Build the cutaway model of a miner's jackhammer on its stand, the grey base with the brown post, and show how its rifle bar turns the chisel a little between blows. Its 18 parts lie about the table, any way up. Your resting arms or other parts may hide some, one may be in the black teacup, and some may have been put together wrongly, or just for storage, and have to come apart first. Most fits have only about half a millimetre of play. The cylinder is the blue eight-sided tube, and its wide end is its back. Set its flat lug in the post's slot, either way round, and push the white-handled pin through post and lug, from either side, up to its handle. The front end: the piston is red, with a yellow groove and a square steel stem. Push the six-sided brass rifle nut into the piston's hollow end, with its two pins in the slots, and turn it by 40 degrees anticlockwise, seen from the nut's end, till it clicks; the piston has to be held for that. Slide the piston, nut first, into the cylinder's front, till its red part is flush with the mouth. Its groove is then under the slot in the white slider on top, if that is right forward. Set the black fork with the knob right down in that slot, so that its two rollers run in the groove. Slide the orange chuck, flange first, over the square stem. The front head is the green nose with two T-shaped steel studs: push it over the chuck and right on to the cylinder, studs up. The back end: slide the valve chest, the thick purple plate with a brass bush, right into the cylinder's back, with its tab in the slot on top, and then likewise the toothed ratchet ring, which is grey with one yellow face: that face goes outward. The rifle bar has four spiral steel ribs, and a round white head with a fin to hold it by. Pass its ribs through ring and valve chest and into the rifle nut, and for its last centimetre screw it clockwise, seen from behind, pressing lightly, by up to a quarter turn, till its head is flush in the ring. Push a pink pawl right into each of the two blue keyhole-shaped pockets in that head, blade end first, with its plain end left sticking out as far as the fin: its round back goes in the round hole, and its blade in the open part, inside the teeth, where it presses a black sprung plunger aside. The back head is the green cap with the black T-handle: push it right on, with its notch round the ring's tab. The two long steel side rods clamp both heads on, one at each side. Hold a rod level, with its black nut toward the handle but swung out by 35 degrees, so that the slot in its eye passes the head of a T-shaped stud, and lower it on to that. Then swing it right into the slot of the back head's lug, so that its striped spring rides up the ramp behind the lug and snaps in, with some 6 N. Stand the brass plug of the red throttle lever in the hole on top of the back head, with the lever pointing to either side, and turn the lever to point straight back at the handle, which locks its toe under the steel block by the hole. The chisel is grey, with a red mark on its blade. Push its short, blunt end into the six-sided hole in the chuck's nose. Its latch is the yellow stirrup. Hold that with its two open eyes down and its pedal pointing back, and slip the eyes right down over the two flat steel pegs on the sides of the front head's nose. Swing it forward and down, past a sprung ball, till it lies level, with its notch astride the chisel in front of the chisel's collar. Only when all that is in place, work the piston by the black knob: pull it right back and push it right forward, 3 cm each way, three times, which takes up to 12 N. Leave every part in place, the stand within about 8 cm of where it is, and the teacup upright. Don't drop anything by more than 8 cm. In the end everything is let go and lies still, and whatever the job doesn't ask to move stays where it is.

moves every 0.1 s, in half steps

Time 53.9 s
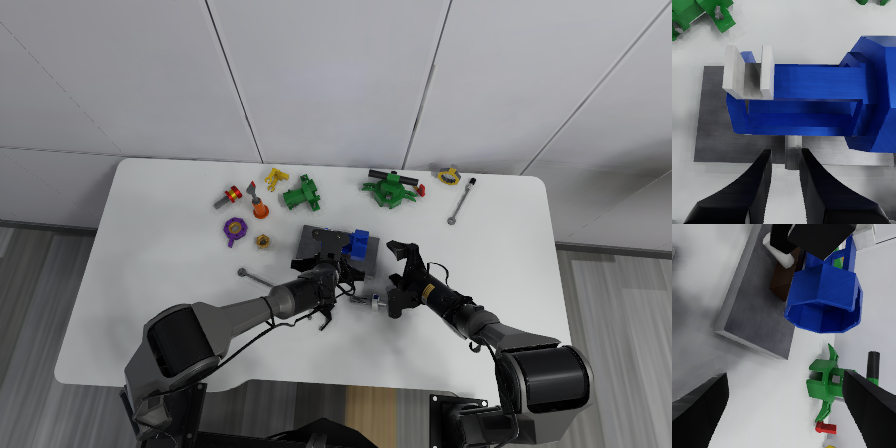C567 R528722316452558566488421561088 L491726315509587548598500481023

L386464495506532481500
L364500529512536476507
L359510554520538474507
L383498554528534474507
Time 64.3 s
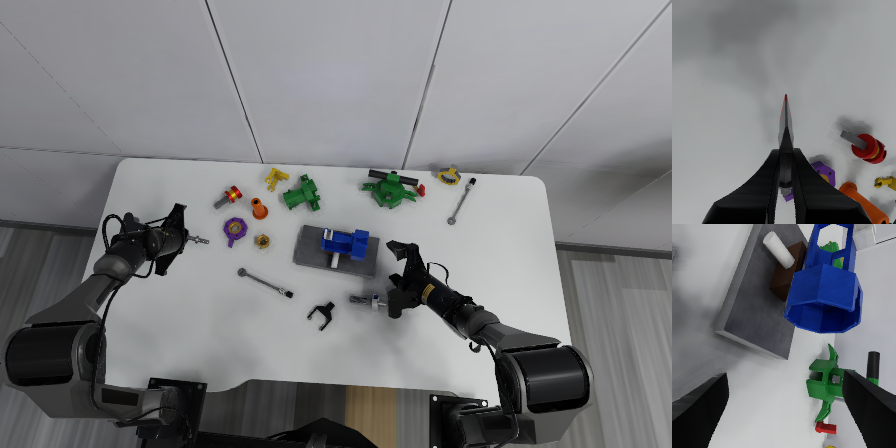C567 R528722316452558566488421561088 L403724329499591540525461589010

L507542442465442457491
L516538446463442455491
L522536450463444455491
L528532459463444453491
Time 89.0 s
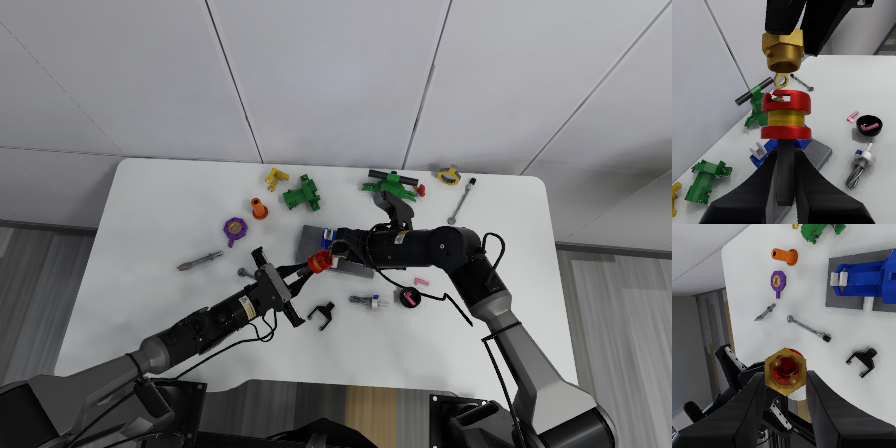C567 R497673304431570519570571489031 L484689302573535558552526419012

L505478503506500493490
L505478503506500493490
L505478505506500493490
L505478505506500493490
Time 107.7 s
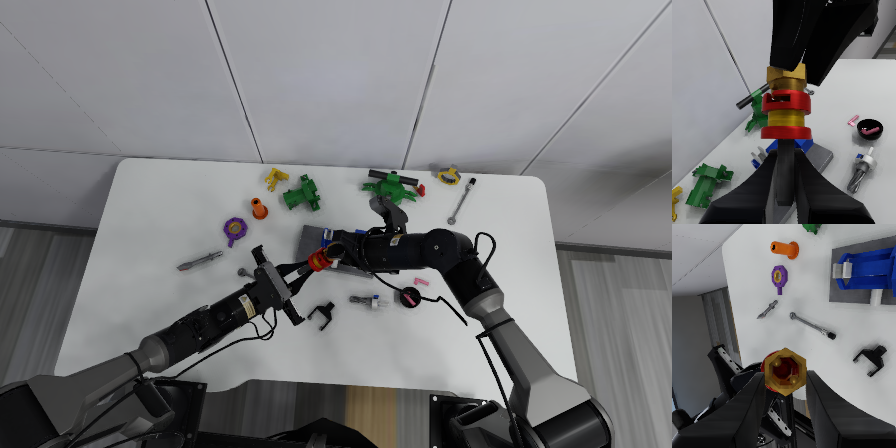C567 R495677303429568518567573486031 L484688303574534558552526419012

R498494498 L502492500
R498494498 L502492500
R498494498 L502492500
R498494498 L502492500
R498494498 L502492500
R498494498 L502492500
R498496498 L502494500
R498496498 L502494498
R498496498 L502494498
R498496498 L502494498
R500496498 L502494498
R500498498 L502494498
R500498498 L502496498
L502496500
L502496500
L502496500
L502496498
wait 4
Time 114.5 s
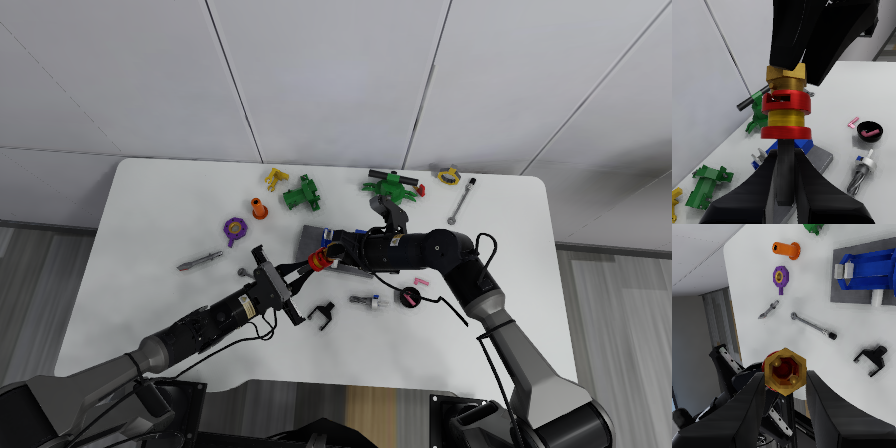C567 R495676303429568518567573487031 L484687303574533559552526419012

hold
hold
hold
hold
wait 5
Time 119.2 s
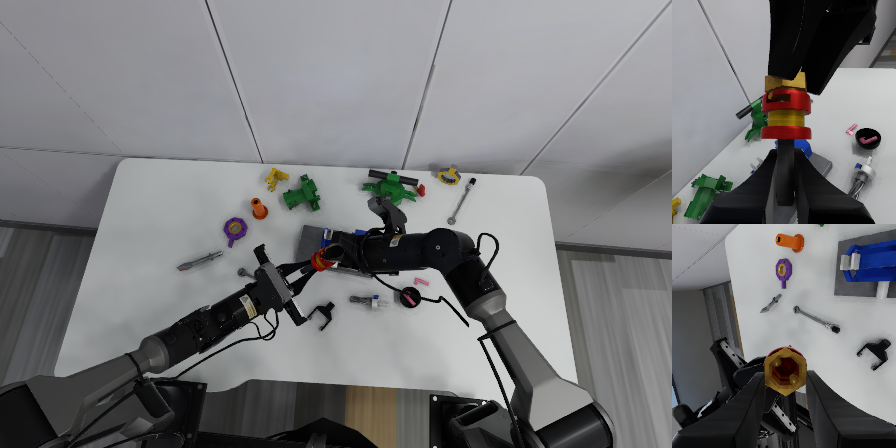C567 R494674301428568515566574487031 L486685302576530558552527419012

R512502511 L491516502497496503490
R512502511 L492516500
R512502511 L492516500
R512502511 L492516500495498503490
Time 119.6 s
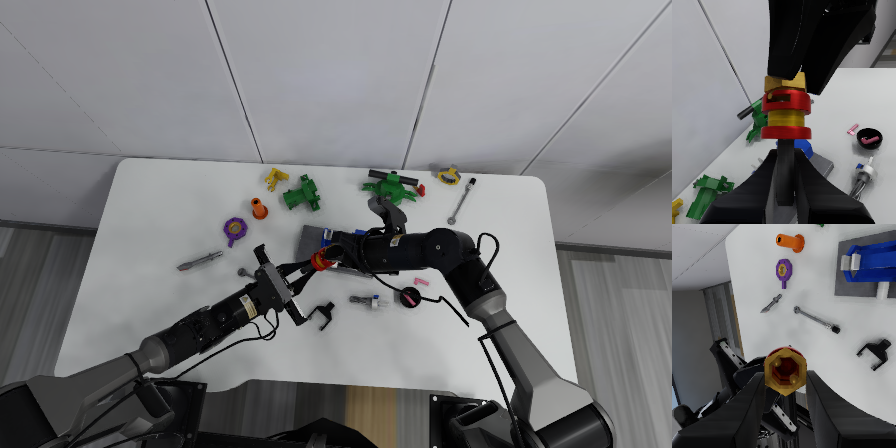C567 R494674301428567515566574487031 L486685302576530558552528419012

R512504511 L492516500495498503490
R508504508 L492516500495498503490
R508504508 L492516500495496503490
R508504508 L492516500495496503490
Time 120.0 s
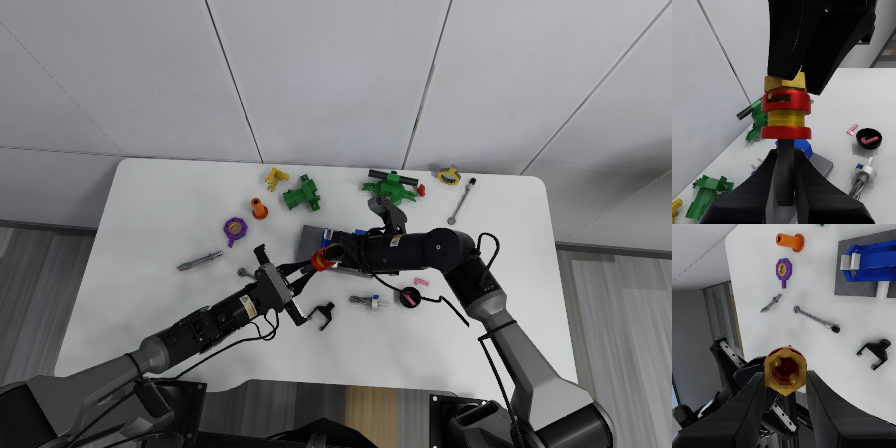C567 R494674301428567515566574487031 L486685302576529558552528419012

R508504508 L492516500495498503490
R508504508 L492516500495498503490
R508504508 L492516500495498503490
R508504508 L491516502495498503490
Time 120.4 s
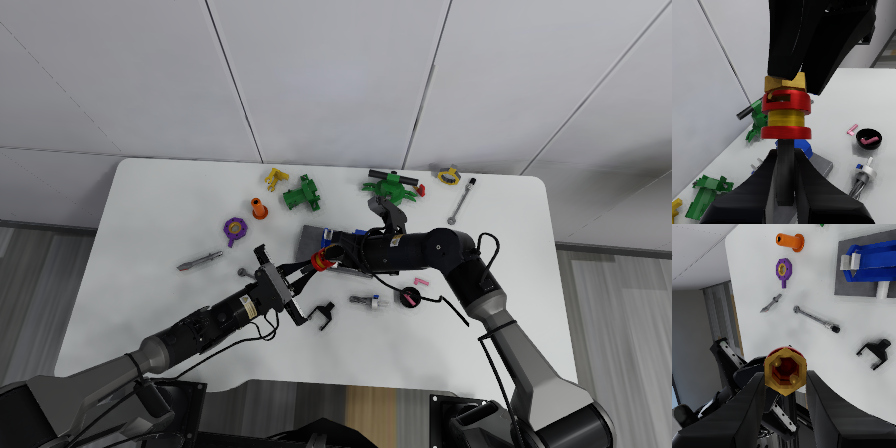C567 R494674301428568515566574487031 L486685302576529558552527419012

R508502508 L491516502495498503490
R506502508 L491516502495496503490
R506502508 L489516502495496503490
R506502508 L491516502495496503490
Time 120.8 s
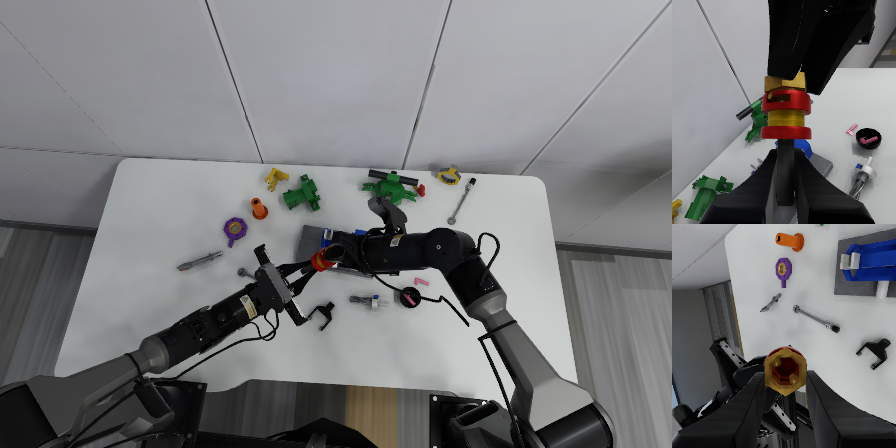C567 R494674301428568515566574487031 L486685302576530558551528419012

R506502510 L491516502495496503490
R506502508 L491516502495496503490
R506502508 L491516502495496503490
R506502508 L491516502495496503490
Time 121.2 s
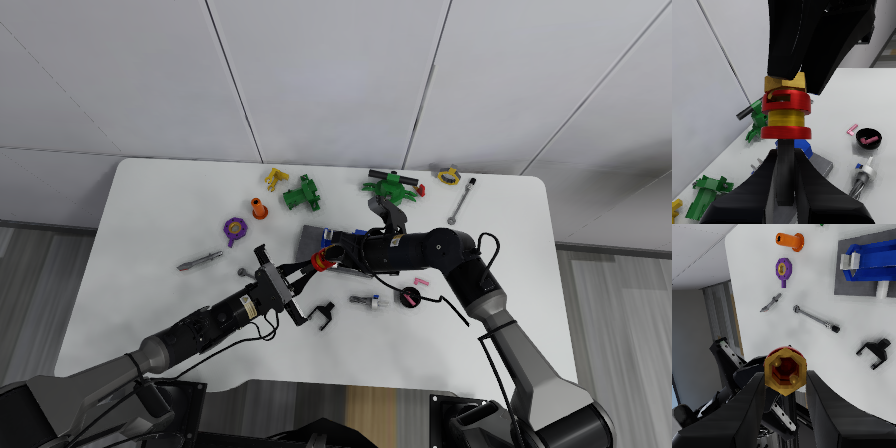C567 R494674301428568515566574487031 L486685302576529558551528419012

R506502508 L489516502495496503490
R506502508 L489516502495498503490
R506502508 L491516502495496503490
R505502507 L491516502495496503490
R505502507 L489516502495496503490
R500504502502504498490 L489516502495496503490
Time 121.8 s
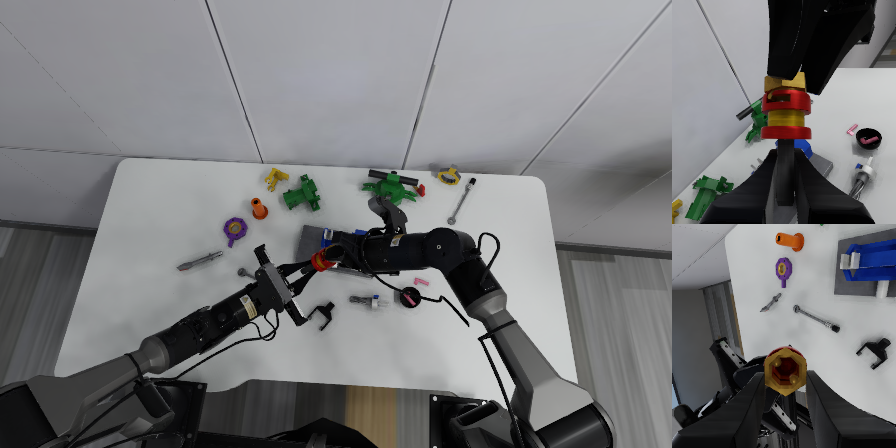C567 R494674301428568515566574487031 L486685302576529558551528419012

R496506499505506497490 L489516502495496503490
R493508496507508497490 L489516502495496503490
R491510496507506497490 L491516502495496503490
R489512495 L491516502495498503490
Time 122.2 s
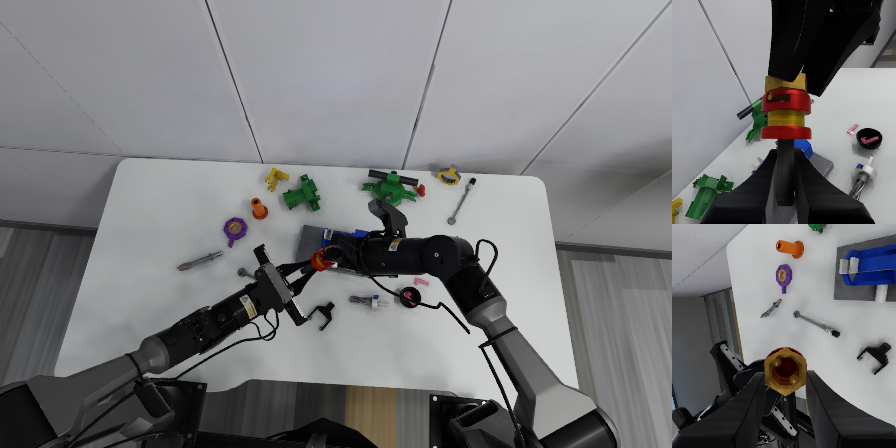C567 R494674301429567520566574487031 L485685302575530558552527419012

R487514493 L492516500
R485514493 L494514501
R490514492 L494512499
R492512492 L496510499
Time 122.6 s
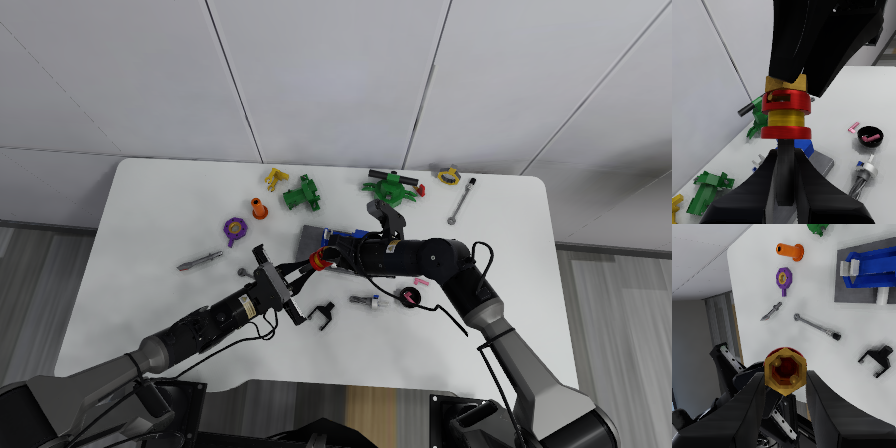C567 R493675302429567521566574487031 L485686303575530559552527419012

R492510492 L498510498
R492510492 L498508498
R492508492 L498508498
R492508492 L498508498
R494510492 L498508498
R494508492 L498508500
R492508492 L498508500
R492508492 L498508500
R492508492 L498508498
R494508492 L498508500
R494508492 L498506500
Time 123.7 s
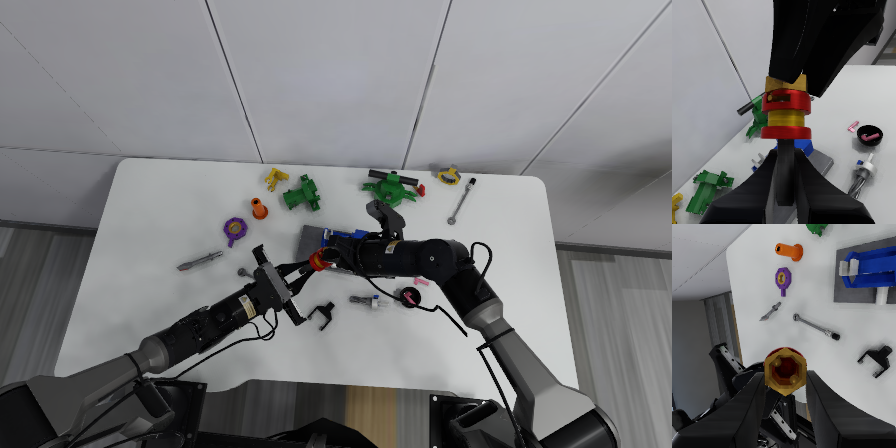C567 R493675302429567521566574487031 L485686303575531559552527419012

R494508492 L498506500
R494506492 L498506500
R494506492 L498506500
R494506492 L498504500
R494506492 L498504500
R494506492 L498504500
R494504492 L500504500
R495504495
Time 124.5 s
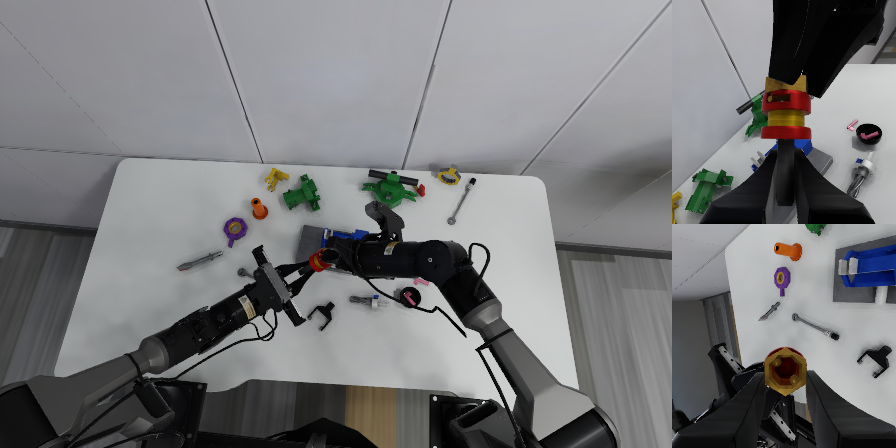C567 R493676301430568521567573487031 L485687302575531558552527419012

R497502495
R497502495
R497502495
R497502495
R493508494507488504490
R491512496515476507490
R491510496524468510490
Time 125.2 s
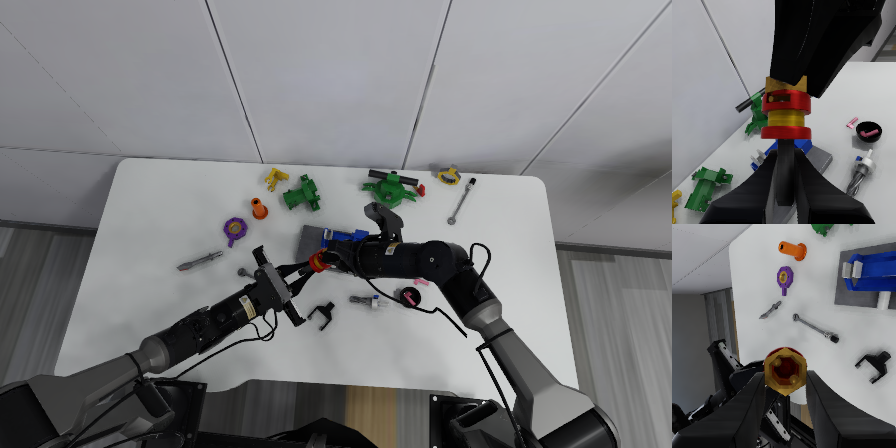C567 R493677301427566521566575496031 L484687302575532558552527419012

R493506496532466513490
R493504496534466514490 L500496500
R493504496536466514490 L502496500
R493502496536466514490 L502494500
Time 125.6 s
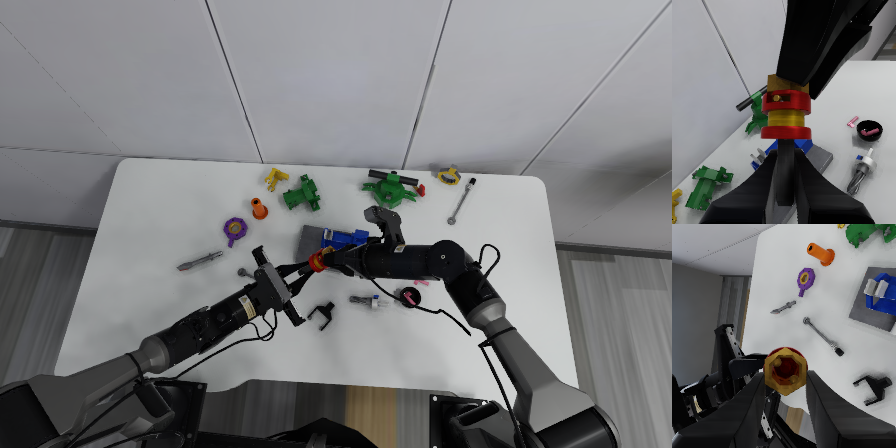C567 R493678301420557519560578520031 L484688302574533558552527419012

R493502496538464513490 L502494500
R493502496536466512490 L502494500
R493502496536466512490 L502494500
R493502494532470511490 L502494498
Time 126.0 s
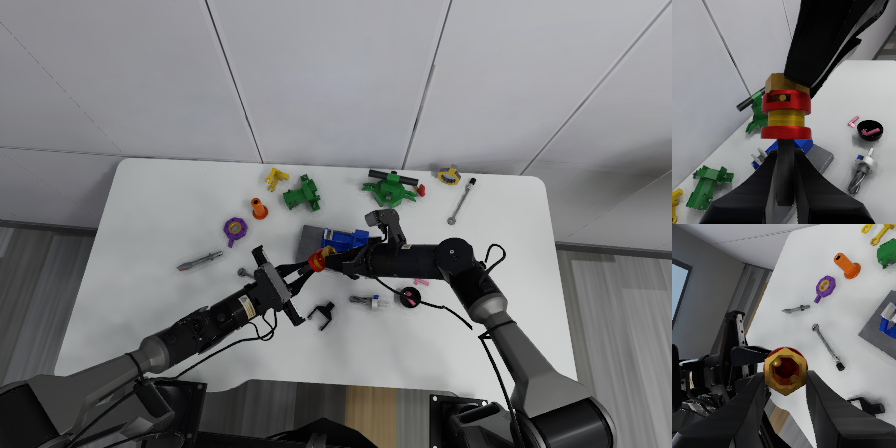C567 R493678302414548516550575543031 L484688303574533558552527419012

R493502494530472511490 L502494498
R493500494524476510490 L502494498
R493500494521478509490 L502494500
R491500494513484505490 L502494498
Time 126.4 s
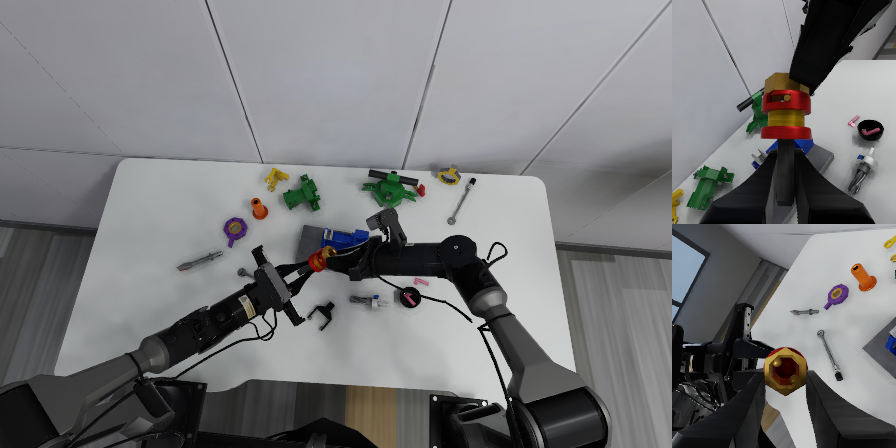C567 R493679302411543513542572555031 L484688303574533559552528419012

R491500494507490504490 L502494498
R494498492508490502490 L502494498
R494498492508490502490 L502494498
R494498492508490502490 L502494498
R494498492508490502490 L504494499
R494498492508490502490 L504494499
R494498492508490502490 L502494498
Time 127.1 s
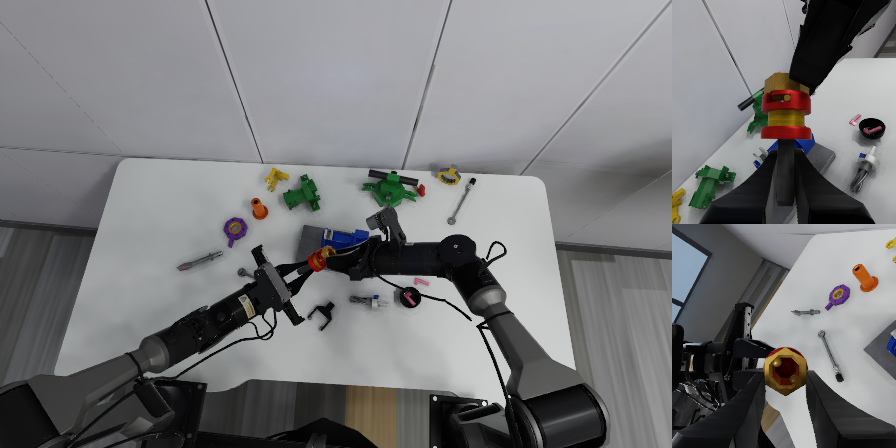C567 R493679302410542512541572556031 L484688303574533559552528419012

R494498492508492502490 L502492498
R494496492506492501490 L504492499
R495496493506494501490 L505492497497500493490
R496496491506494501490 L505492497497500493490
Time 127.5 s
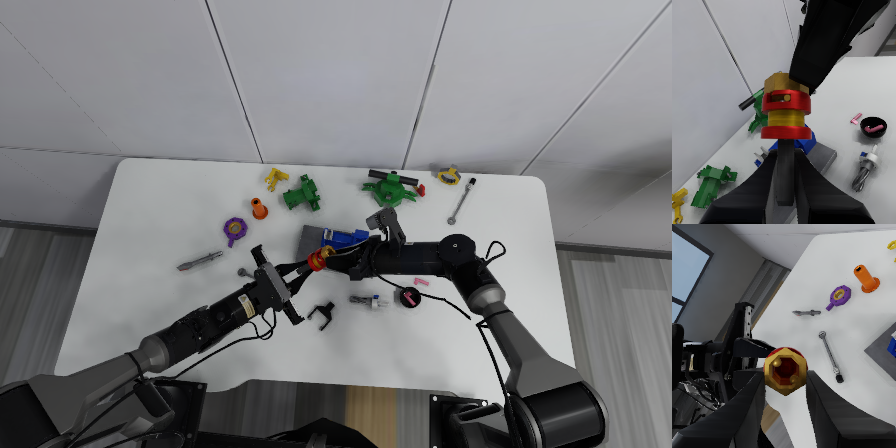C567 R493679302410542512541572556031 L483688303574533559551529419012

R496496491506494501490 L505492497497500493490
R496496491506494499490 L505492497497500493490
R495496493506494499490 L505492497497500493490
R495496493504494501490 L505492497495500493490
R496496491506494501490 L505492497495500493490
R496496491506494499490 L505492497495498493490
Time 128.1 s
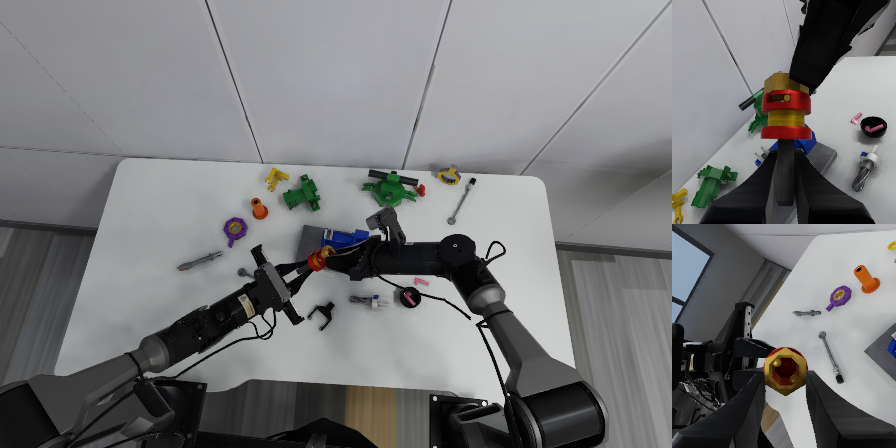C567 R493679302410542512541572557031 L483688303574533559551529419012

R496496491506494499490 L505492497495498493490
R496496491504494499490 L505492497497500493490
R497500495502496500490 L505492497497500493490
R500504500500500500490 L505492497497500493490
R500504498 L505492497497500493490
L505492497497500493490
L505492497497500493490
L505492497497500493490
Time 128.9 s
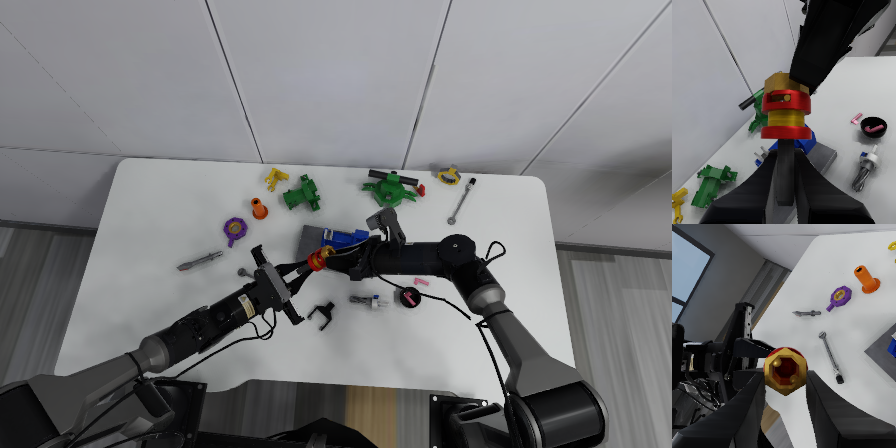C567 R493679302410541512540572557031 L483688303574533559552529419012

L505492497497500493490
L505492497497500495490
L504490499
L504492499
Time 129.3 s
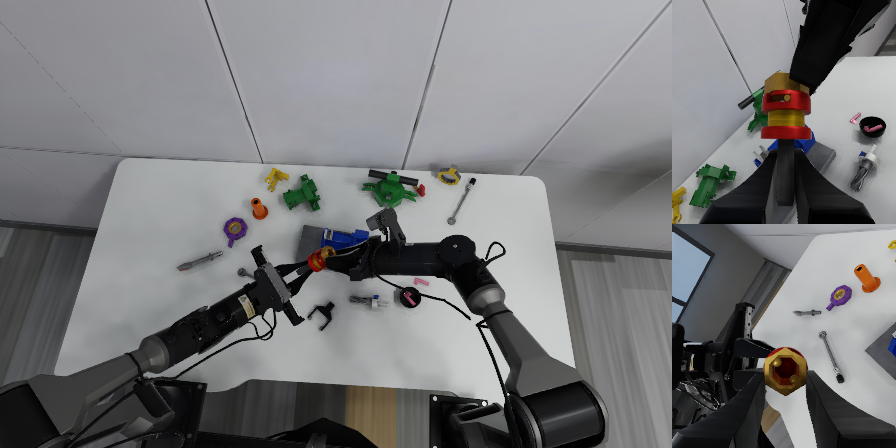C567 R493679302410541512540572556031 L483688303574533559552529419012

R500502500500500500523 L504490499
R500502500500500500523 L504490499
R500502500498500500518 L504490499
R502498509494508501500
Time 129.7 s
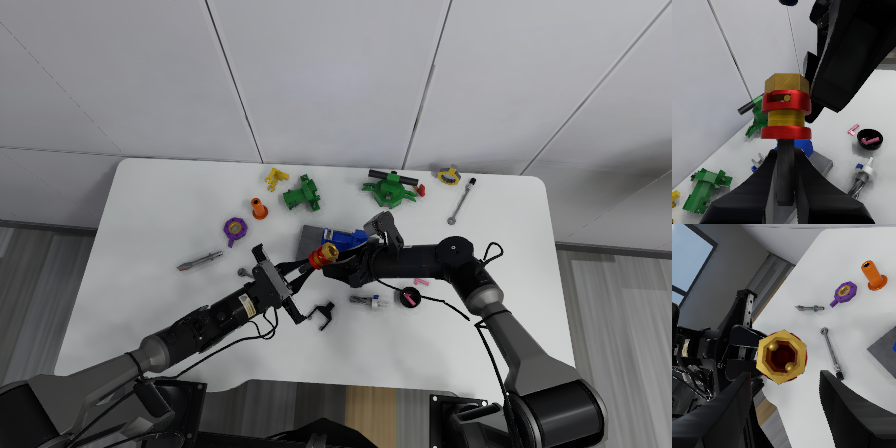C567 R493681300410542509538570561052 L485686303575530559554524419012

R503494513491510502500 L497508497503502507490
R503494515491510502500 L497510497504502509490
R504492517491512502500 L497510497504502509490
R504492517491512502500 L497510497504502509490
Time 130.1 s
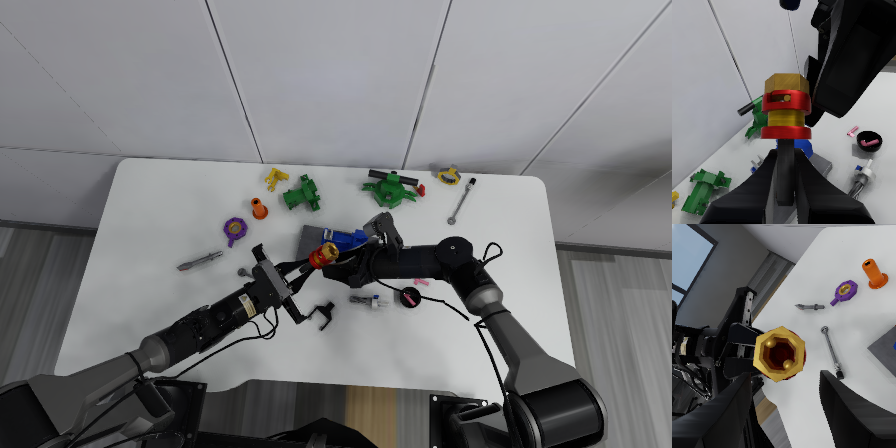C567 R493681300410542508538570561052 L485685303575530559554523419012

R505492515491512502500 L495512497504502509490
R505492515491512502500 L495512497504502509490
R504490517491512502500 L495512497504502511490
R504490517491512502500 L495514497504502511490
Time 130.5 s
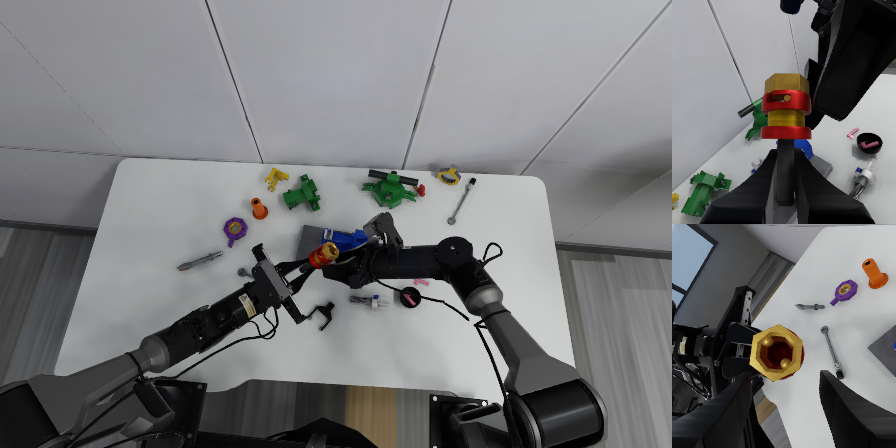C567 R493681300410542508538570561052 L485685303575529559555523419012

R504490517491512502500 L495516497504502511490
R504490517491512502500 L495514497504502511490
R504490517491512502500 L495514497504502511490
R505492515493510503500 L495516497504502511490
R503492515496508501500 L495516497504502511490
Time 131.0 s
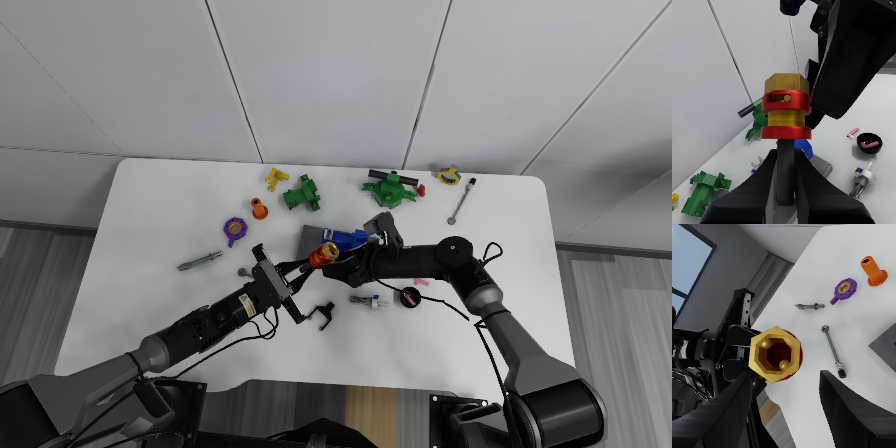C567 R493681300410542508539572558052 L485685303575529559555523419012

R502494511498506502500 L495514497504502511490
R502494511500506502500 L495516497504502511490
R502496511 L495516497502502511490
R502496509 L495516497502502511490
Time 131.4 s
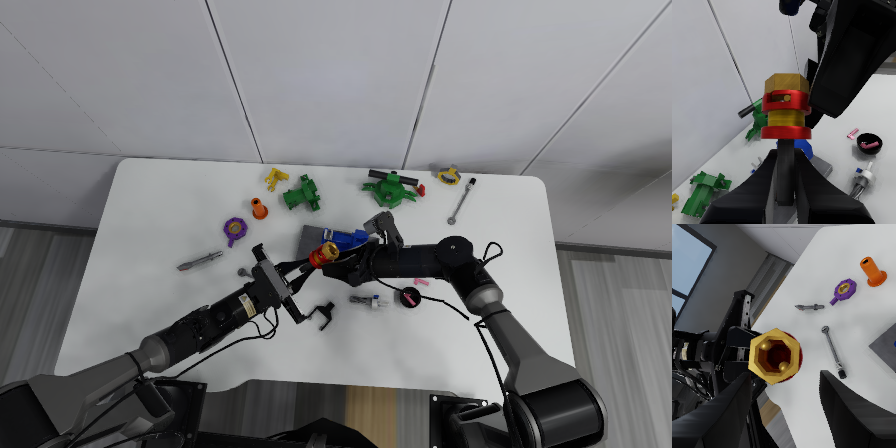C567 R492681300410542509539572558052 L485685303575528559555523419012

R502496509 L495516497502502511490
R502496509 L495516497503502513490
R502496509 L495516497503502513490
R502496509 L495516497503502513490
R502496509 L495516497503502513490
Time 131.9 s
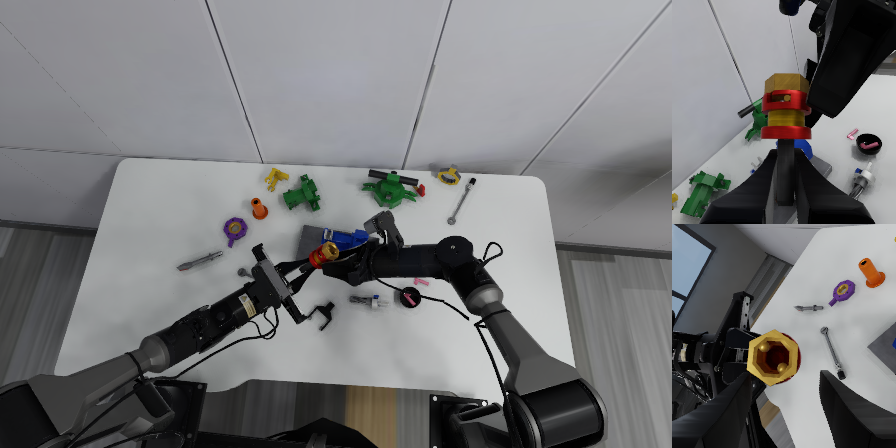C567 R493680301410542510539572557052 L485685303575528559555522419012

R501496506 L495516497503502513490
R501496504 L495516497503502513490
L495516497503502513490
L495516497503502513490
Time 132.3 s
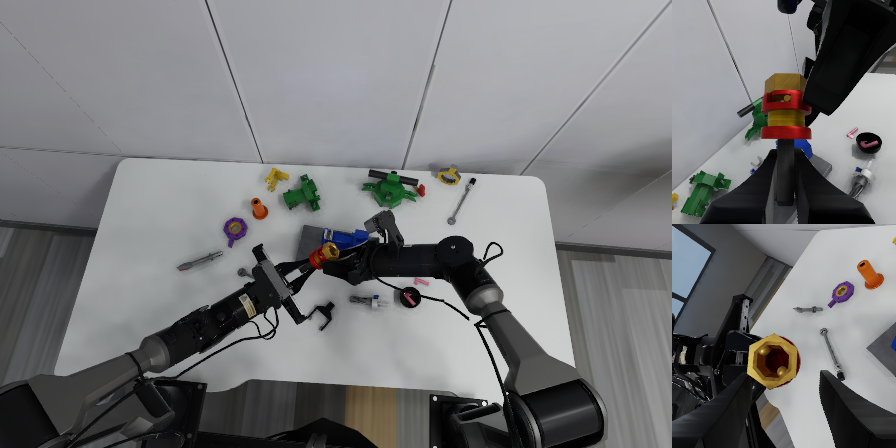C567 R493680301410542510540572557052 L485685303575529559554523419012

L494514499502500511490
L494510499501500506490
L496506499
L498502500
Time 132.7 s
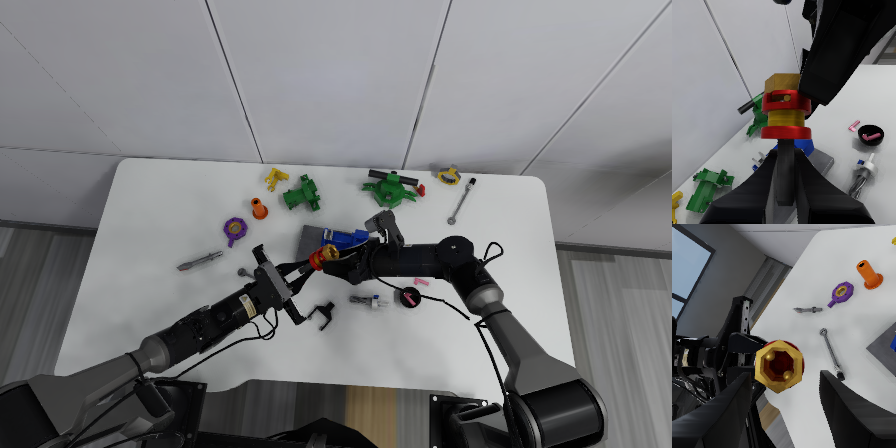C567 R493680301410542510540572557052 L485686303574531559553526419012

L498502500
R540490497498502500500 L470498542502486519490
R580480491497502497500 L443494588504472536490
R577528493483504492500 L429500605499472551490
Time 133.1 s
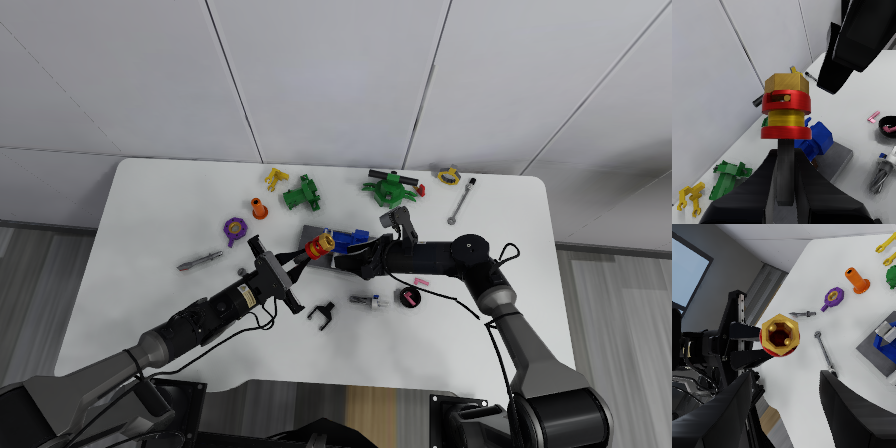C567 R500678304410541514542573554052 L480685311566538565556534424012

R553586491472504488500 L424510600489478557490
R530630492463506483500 L436528568480486551490
R516604491472502488500 L457540535478502542490
R510560494486500491500 L481538512481512529490
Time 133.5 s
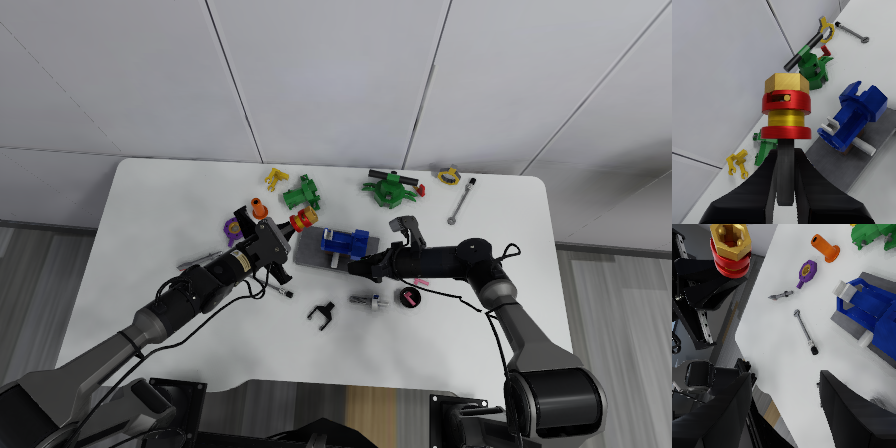C567 R505692303413548510548578541052 L472685322550554568553542427012

R513570497484502490500 L488544510472526533490
R517606498474504486500 L492558510463538535490
R523642497465508482500 L488576508454544539490
R518606494474504486500 L481602504450550538490
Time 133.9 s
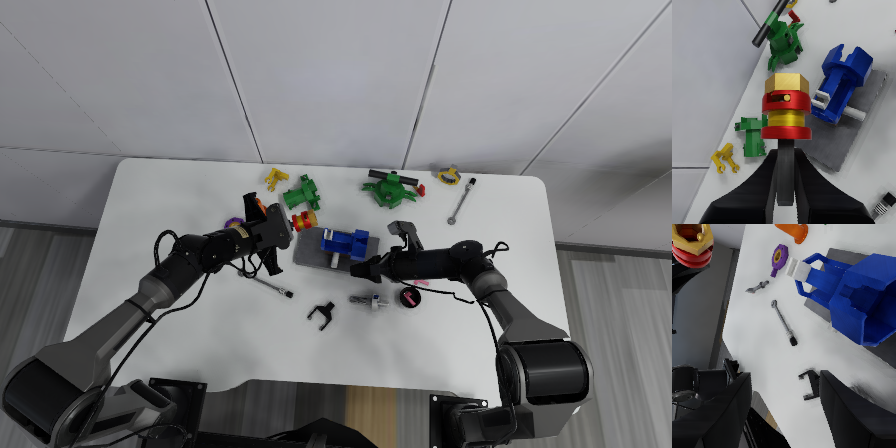C567 R508707304416554507554580527052 L470693325548575546528536411012

R510558490488500491500 L476618499445552535490
R505522489497496495500 L478626507445556525490
R503512486498494498500 L484628515446558514490
R503512486498494498500 L507612516454554502490
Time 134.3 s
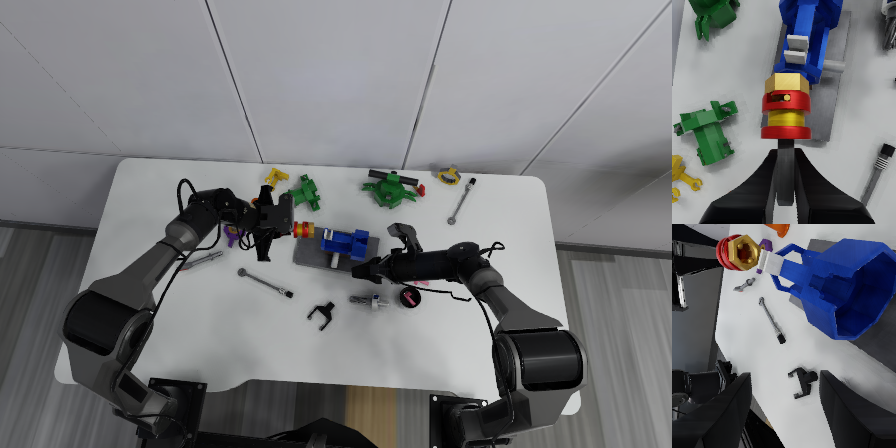C567 R508710305417556507556579524052 L467712331545589511497514401012

R501512486498494498500 L528596512463548492490
R501512486498494498500 L526558496474530490490
R501512486498494498500 L514528483481516494490
R501512486498494498500 L504510474484508496490
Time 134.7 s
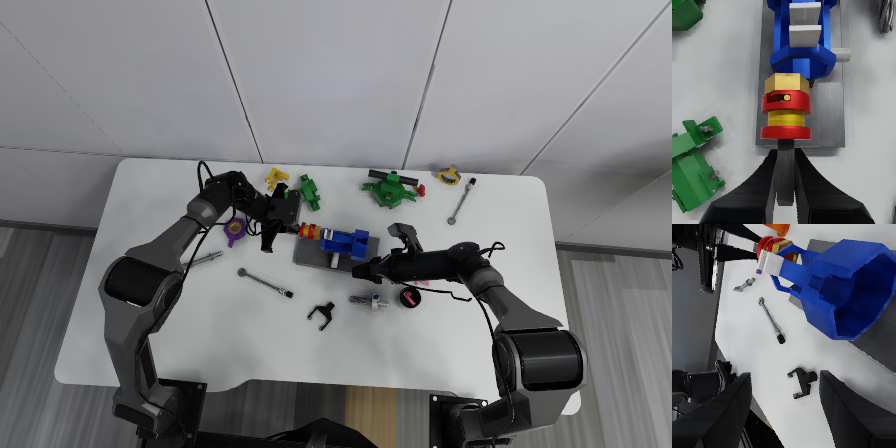C567 R508710305417556507556579524052 L471722334548588497483506402012

R501512486498494498500 L499506475486506497490
R501510488 L499508475486504499490
R500506490 L500510473486504499490
R499502494 L497510475486504499490
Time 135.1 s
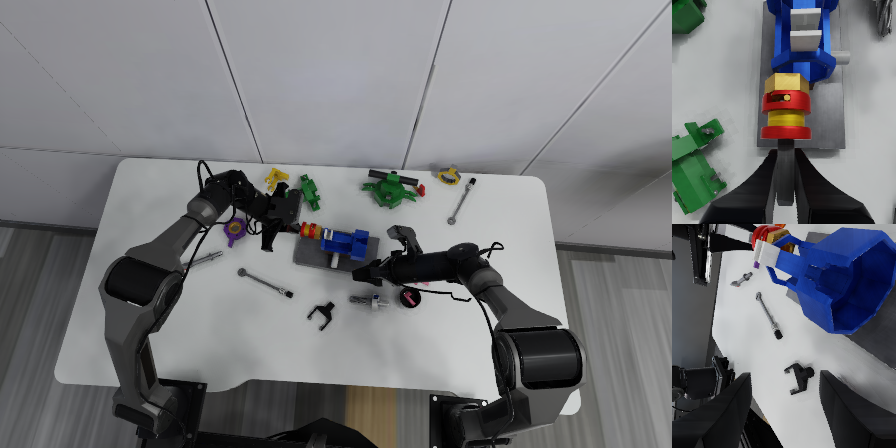C567 R509712303418557505556579525052 L471721335549587497483506402012

L497510475488504499490
L497510475488504499490
L497510475486504499490
L497510475486504499490
L497510475486504499490
L497510475486504499490
L497508475488504499490
L497506479490502500490
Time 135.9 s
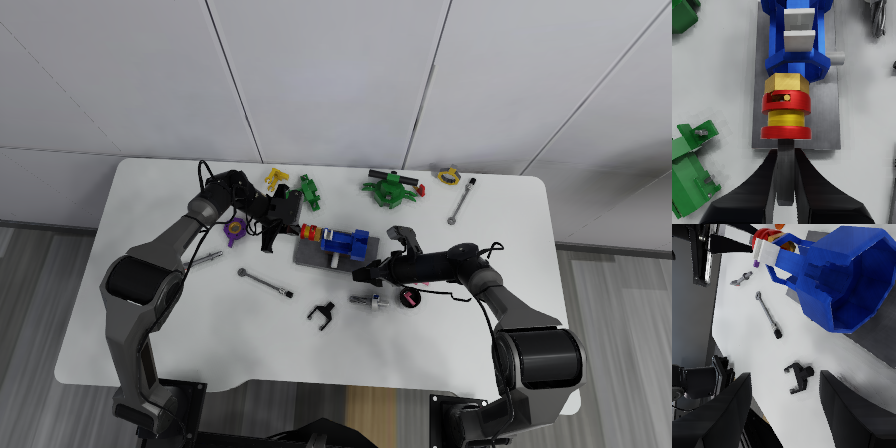C567 R509712303418557505556579525052 L471722333549587494482504402012

L498506483492502500490
L498506483492502500490
L498506483492502500490
L498506483492502500490
L498506483492502500490
L496506483492502500490
L498506483492502498490
L497506485492502498490
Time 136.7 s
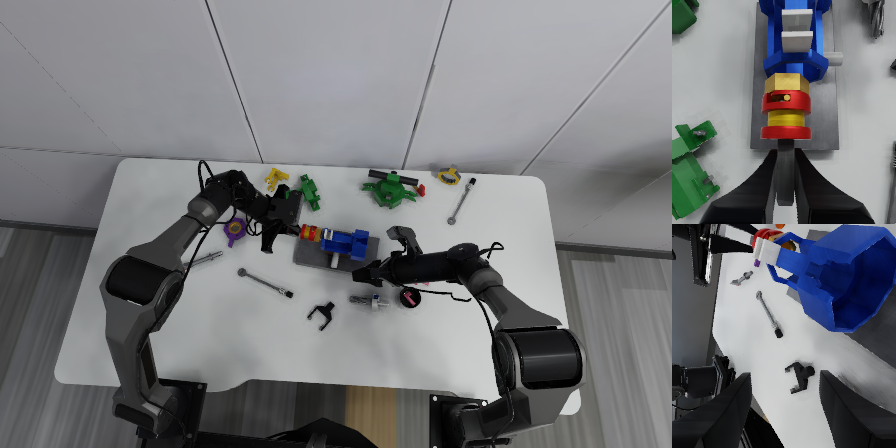C567 R509712303418557505556579525052 L471721333549587494482503402012

L497506485494502501490
L495506487494502501490
L495506487494502501490
L495506487494502501490
L495506487494502501490
L495508487494502501490
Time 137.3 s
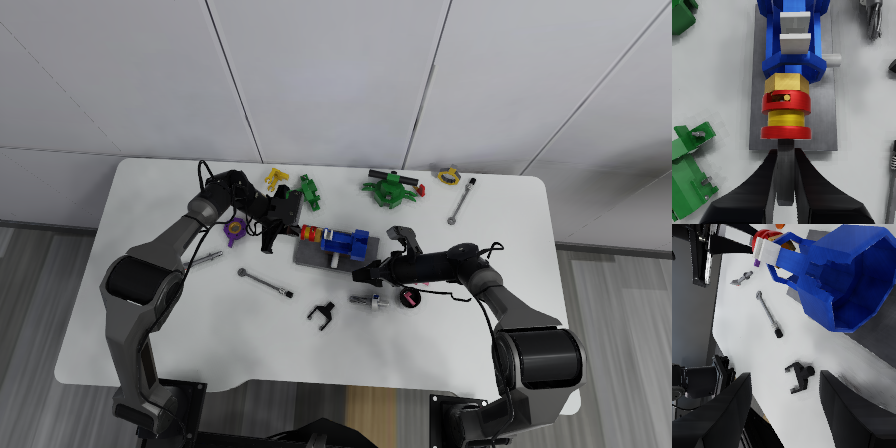C567 R509712303418557505556579525052 L472721333549587493482503402012

L496506489
L496506491
L496506491
L496506491
L496506491
L496506491
L496506491
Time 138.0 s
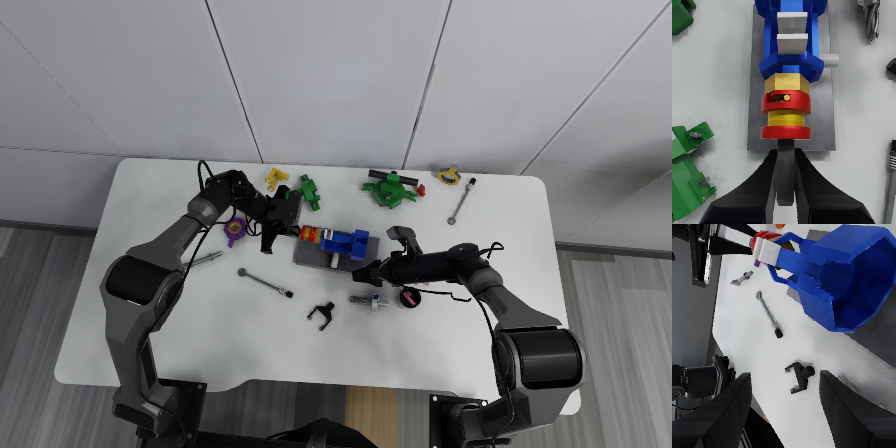C567 R509712303418557505556579525052 L471722332549587492481502402012

L497506493
L497506493
L497506493
L497506493
L497506493
L497506493
L497504495
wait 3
L502502498499498504490
L502506498499498506490
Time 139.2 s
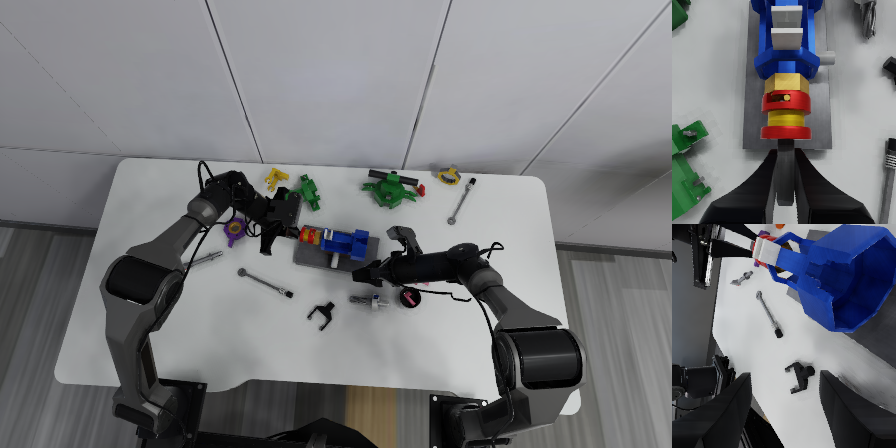C567 R509712303418557505556579525052 L471722332549587491481500402012

L502504498499498506490
L504504501
L506500501
L508498502
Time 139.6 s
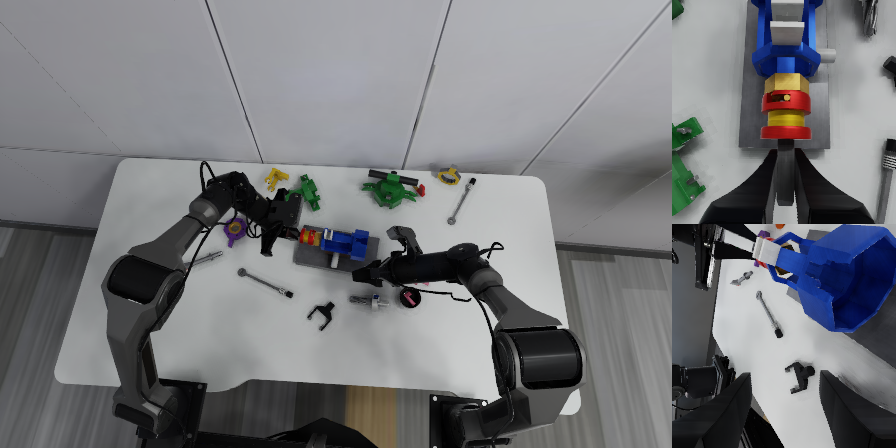C567 R509712303418557505556579525052 L471723331547588490483498402012

L508498502
L507496504
L505496503
L505496505
L505496505
L503496505
L503496505
L503496505
L503496505
L503496505
